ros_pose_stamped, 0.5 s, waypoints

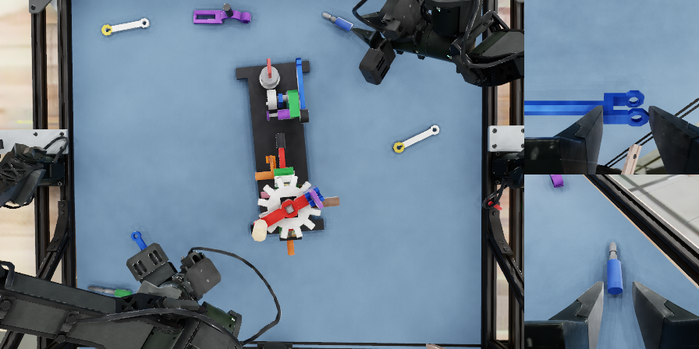R 277 -172 39, 43 68 -60, 86 -52 2, 22. L -234 192 77, -25 25 -94, -82 -57 7, 35. Camera 4 2 697, -2 3 -100, 0 -100 -3
right_pose: {position: {x: 0.2772, y: -0.1720, z: 0.0393}, orientation: {x: -0.776, y: -0.442, z: -0.396, w: 0.214}}
right_gripper: {position: 0.0216}
left_pose: {position: {x: -0.2338, y: 0.1922, z: 0.0772}, orientation: {x: -0.868, y: 0.463, z: 0.171, w: 0.052}}
left_gripper: {position: 0.0347}

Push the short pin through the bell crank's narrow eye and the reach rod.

right_pose: {position: {x: 0.2949, y: -0.1410, z: 0.0132}, orientation: {x: -0.773, y: -0.446, z: -0.394, w: 0.222}}
right_gripper: {position: 0.0295}
left_gripper: {position: 0.0000}
